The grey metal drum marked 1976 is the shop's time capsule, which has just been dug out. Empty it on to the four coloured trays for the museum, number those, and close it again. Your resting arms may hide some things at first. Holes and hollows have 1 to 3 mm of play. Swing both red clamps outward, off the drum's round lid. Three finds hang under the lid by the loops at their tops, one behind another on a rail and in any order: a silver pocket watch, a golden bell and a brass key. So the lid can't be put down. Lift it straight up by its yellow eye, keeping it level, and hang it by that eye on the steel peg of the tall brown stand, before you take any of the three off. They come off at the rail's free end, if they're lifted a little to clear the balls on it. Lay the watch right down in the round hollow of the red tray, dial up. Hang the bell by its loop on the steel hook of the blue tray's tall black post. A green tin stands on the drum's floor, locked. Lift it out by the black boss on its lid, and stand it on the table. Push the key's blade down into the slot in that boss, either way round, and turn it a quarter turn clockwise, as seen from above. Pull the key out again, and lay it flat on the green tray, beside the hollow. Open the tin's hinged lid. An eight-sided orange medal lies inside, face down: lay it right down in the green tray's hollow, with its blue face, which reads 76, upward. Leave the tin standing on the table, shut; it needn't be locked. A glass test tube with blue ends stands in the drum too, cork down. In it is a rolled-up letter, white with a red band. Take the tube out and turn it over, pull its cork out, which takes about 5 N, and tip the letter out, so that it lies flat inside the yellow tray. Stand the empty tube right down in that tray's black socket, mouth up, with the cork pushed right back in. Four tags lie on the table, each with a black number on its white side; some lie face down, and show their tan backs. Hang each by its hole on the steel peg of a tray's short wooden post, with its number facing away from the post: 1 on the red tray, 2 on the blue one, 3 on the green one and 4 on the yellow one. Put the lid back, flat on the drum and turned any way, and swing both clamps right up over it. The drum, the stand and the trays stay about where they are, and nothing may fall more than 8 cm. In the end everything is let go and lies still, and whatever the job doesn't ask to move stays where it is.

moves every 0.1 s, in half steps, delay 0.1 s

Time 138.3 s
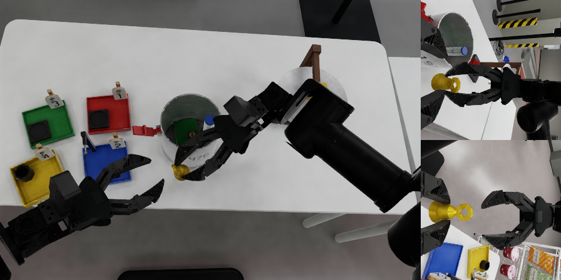C567 R499686309427550454447500585024e599636273 L488677307578531555558500418045e381633211

L512492491501504498500
L514492491501506498500
L514492491504506499500
L511492493
L509494494
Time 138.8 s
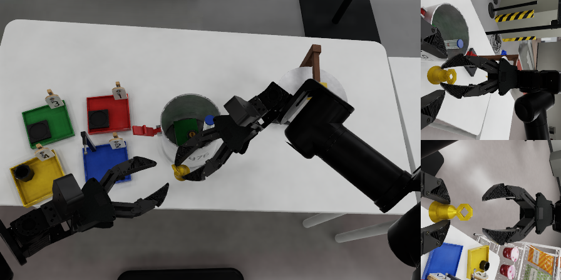C567 R499686309427550454447500585024e599637273 L491676305580530552554501416045e381634211

L505496497
hold
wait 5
L510506506
L517510512
L519512512
